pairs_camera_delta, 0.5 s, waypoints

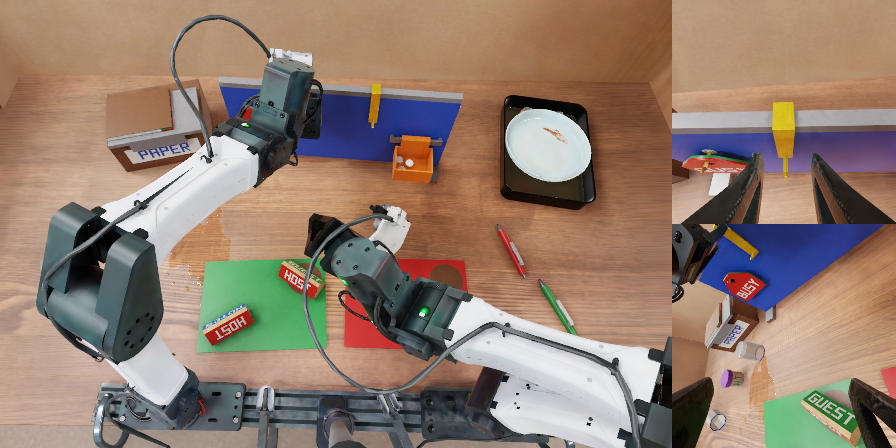R 2 17 685, -37 -50 79, 68 43 59, 94. L -68 -213 752, 6 -51 86, 100 9 -1, 34. Camera 799, 1 -45 -89

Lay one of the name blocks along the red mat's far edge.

R: position x=-44 y=+26 z=+40 rotation rx=-32.2 ry=+9.3 rz=-7.4 grip=+1 | L: position x=-122 y=+92 z=-83 rotation rx=-3.1 ry=+0.5 rz=-13.9 grip=+1
